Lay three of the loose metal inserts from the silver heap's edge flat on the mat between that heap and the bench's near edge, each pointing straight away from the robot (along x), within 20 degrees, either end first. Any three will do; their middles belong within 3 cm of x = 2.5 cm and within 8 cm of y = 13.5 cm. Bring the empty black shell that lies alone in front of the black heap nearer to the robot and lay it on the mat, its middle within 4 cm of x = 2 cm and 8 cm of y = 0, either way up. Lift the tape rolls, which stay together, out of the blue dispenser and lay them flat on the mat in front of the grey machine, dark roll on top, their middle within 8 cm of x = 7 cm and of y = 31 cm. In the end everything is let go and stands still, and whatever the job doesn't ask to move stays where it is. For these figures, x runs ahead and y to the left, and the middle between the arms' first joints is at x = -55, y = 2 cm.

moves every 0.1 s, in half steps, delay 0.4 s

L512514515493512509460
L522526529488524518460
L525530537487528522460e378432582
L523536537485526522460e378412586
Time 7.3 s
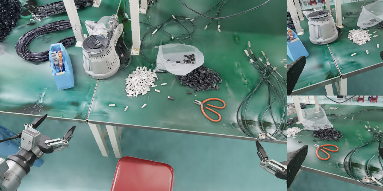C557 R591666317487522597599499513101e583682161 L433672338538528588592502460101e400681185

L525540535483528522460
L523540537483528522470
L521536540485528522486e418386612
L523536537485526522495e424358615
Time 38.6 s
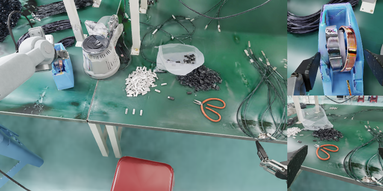C557 R591666317487522597599499513101e583682161 L405694421485579560597500525063e389606291

hold
hold
L500500500500500500460
L500500500500500500460
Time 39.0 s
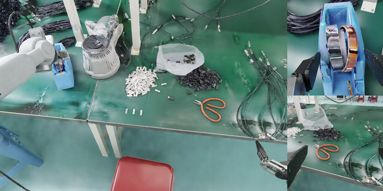C557 R591666317487522597599499513101e583682161 L404695421484579560597501525063e390605292

L500500500500500500460
L500500500500500500466
L500500500500500500468
L500500500500500500468
L500500500500500500468
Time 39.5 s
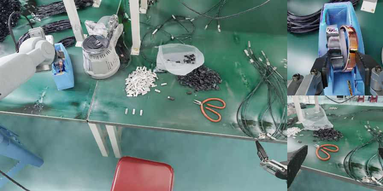C557 R591666317487522597599499513101e583682161 L404695421484579560597501525034e390605292

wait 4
L500454500
L500406500
L501382504504504503490
L500392502507508507490
L506428483506516515490
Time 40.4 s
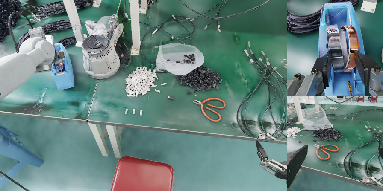C557 R591666317487522597599499513101e583682161 L404694420484579559597501525033e389604291

L510452470509522523490
L518484453507526525490
L525498446507528523490
L527506444507528523490
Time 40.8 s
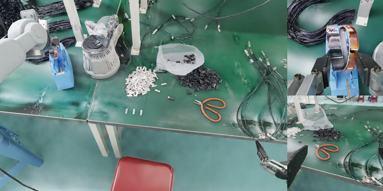C557 R591666317487522597599499513101e583682161 L405674420483577562598505520033e387597287

L527506444509528525490
L527508444509528525490
L527508444507528523490e474496457
L525506444507526523490e476496459
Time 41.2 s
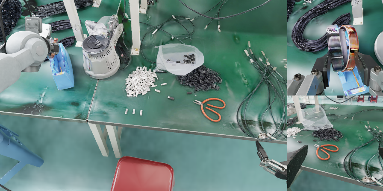C557 R591666317487522597599499513101e583682161 L407670412482569570597523503033e380595279

L523504445507526525490
L523510445507526525490
L527512446507526525490
L530518450507526525490
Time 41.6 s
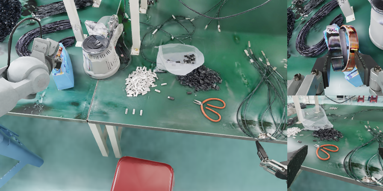C557 R591666317487522597599499513101e583682161 L412670402484561578590541487033e374596270

L535522455507528523490
L536532463507526523490e497494490
L537536471507526525490e507486507
L539538477508526527490
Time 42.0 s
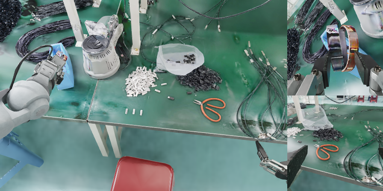C557 R591666317487522597599499513101e583682161 L417671392488552585576559474033e370598262

L538540479507526525490
L538544479507526525490
L536544479507526525490
L538544481508526527490
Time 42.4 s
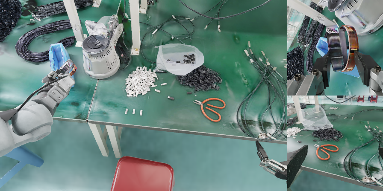C557 R591666317487522597599499513101e583682161 L424676386496545589558574465033e369598261

L536542481508526527490
L534546483507526525490
L526548486507524525490
L519552489508524527490
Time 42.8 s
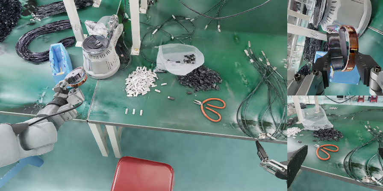C557 R591666317487522597599499513101e583682161 L432683383506539592535585462033e372596266

L513550492507522523490
L503538496504514516490
L500530498501508510490
L500524500503506508490
